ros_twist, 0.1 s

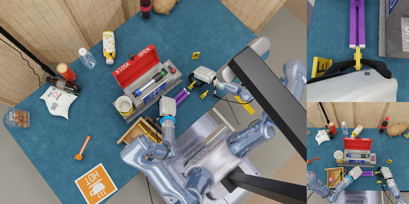R 340 -214 41, -2 52 -86, 100 4 0, 6, tips -2 86 126, 1 117 132, -11 89 83, -29 88 79, -49 93 78. L 330 -17 52, 1 0 -100, 64 -77 1, 21, tips 8 72 133, 10 117 139, 16 85 84, 33 86 78, 51 92 73. Camera 204 194 1292, 16 -15 -98, -66 -75 1

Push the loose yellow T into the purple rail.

right_twist: {linear: {x: -0.005, y: 0.015, z: -0.025}, angular: {x: 0.00, y: 0.00, z: 0.00}}
right_gripper: {position: 0.000}
right_thumb: {thumb_x: 0.000, thumb_y: 0.000, thumb_z: 0.000}
right_index: {index_x: 0.000, index_y: 0.000, index_z: 0.000}
right_middle: {middle_x: 0.000, middle_y: 0.000, middle_z: 0.000}
right_ring: {ring_x: 0.000, ring_y: 0.000, ring_z: 0.000}
right_little: {little_x: 0.000, little_y: 0.000, little_z: 0.000}
left_twist: {linear: {x: 0.000, y: 0.000, z: 0.000}, angular: {x: 0.00, y: 0.00, z: 0.00}}
left_gripper: {position: 0.000}
left_thumb: {thumb_x: 0.000, thumb_y: 0.000, thumb_z: 0.000}
left_index: {index_x: 0.000, index_y: 0.000, index_z: 0.000}
left_middle: {middle_x: 0.000, middle_y: 0.000, middle_z: 0.000}
left_ring: {ring_x: 0.000, ring_y: 0.000, ring_z: 0.000}
left_little: {little_x: 0.000, little_y: 0.000, little_z: 0.000}
